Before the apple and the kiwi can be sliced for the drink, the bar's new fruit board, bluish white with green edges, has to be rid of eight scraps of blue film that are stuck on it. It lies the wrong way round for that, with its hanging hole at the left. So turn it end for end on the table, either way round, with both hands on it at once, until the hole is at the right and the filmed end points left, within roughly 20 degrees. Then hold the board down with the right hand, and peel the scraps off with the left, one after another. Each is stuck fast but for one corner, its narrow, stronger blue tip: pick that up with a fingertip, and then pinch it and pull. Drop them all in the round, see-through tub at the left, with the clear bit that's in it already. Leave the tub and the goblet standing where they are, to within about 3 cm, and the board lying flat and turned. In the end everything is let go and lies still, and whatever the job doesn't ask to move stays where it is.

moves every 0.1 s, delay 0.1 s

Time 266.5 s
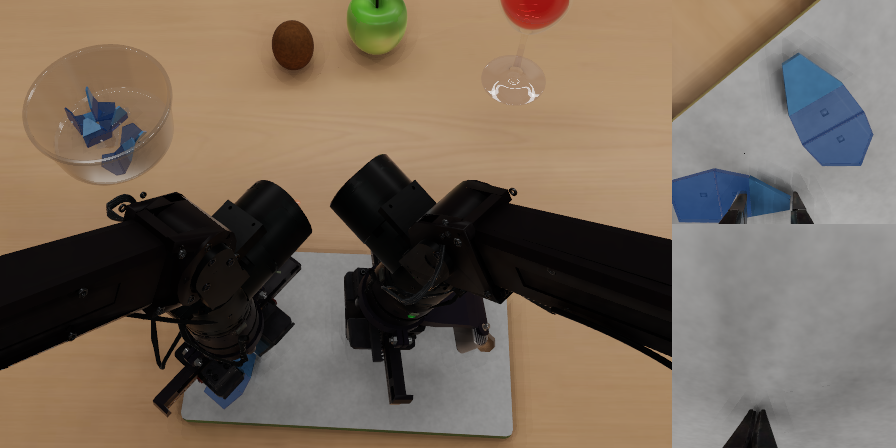C561 R495680316465593503507506400000 L470678308503600503567496574021

R503514500 L494493492497500502500
R503514500 L493491491497500502500
R503514499 L493492491497500502500
R503514499 L494495492497500502500
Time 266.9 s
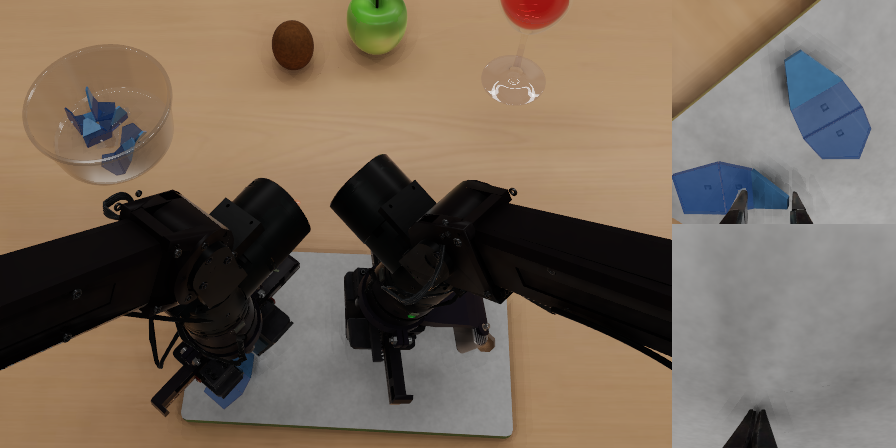C561 R495680316465593503507506400000 L470677308503600503566496575020

R503514500 L495497493497500502500
R503514500 L495497493497500502500
R503514500 L495497494497500502500
R503514500 L496498495497500502500
